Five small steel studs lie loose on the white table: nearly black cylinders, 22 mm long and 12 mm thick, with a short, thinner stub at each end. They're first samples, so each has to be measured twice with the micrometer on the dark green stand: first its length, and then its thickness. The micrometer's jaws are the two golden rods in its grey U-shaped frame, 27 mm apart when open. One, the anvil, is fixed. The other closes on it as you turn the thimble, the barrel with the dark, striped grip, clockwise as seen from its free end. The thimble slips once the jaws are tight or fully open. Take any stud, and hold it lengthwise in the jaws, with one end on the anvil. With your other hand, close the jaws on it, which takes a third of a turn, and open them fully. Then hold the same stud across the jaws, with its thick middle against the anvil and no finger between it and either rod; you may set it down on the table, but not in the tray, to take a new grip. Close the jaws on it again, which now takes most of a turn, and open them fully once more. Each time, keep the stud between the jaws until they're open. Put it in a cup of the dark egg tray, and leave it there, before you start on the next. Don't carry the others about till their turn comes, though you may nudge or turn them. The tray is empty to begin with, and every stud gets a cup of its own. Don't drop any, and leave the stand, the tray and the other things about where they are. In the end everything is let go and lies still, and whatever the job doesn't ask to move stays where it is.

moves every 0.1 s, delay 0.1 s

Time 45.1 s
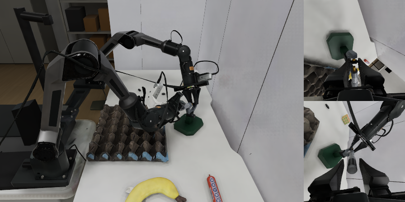C534 R530613408563531572549413495042 L548623425519582446574453453021

R502500499553525559500
R501501499553524559500
R501501499537517541500
R501501499520510522500
R501501500507504507500
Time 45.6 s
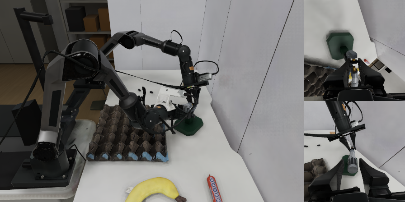C534 R530613408563531571577484439042 L548623425519582446574453453021

R500501500503502503500
R500501500502502502500
R501501499502502502500
hold
hold
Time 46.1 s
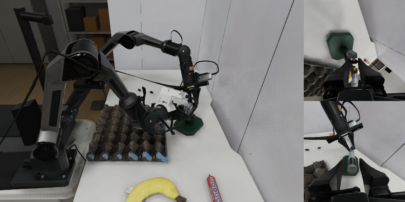C534 R530612408563531571576489436042 L548623425519582446574453453021

hold
hold
hold
R499502500500500500476
R499501500500500500476
